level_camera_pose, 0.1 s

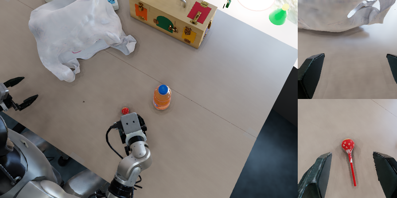R -66 901 214, -25 55 79, 95 0 30, 53. L -419 910 329, 73 25 64, 66 0 -75, 82. Camera 971, 0 95 30, 100 0 0
R483725303475555579595500530053 L395727332573525564566500425082

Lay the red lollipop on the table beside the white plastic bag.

R483727305475555579595500530052
